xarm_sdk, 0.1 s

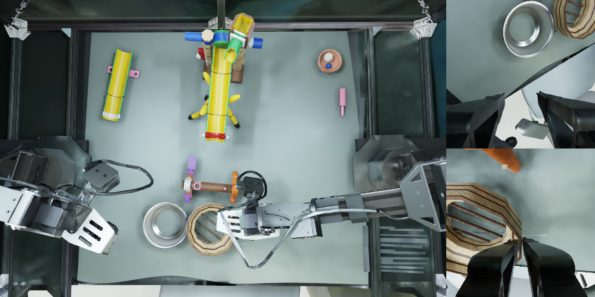R -158 -40 64, -29 21 -94, -15 -97 -17, 3. L -127 238 227, -33 -21 -92, -41 -85 34, 33. Camera 3 -2 854, 7 0 -100, 0 -100 0
right.set_servo_cartesian([-157.9, -40.4, 64.1, -169.5, 18.0, -5.2])
right.set_gripper_position(41)
left.set_servo_cartesian([-126.6, 238.5, 226.5, 159.9, 11.0, -29.9])
left.set_gripper_position(458)

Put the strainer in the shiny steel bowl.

right.set_servo_cartesian([-160.3, -61.2, 80.1, -171.0, 17.5, -5.3])
right.set_gripper_position(0)
left.set_servo_cartesian([-128.5, 236.0, 193.8, 160.5, 8.1, -22.3])
left.set_gripper_position(465)
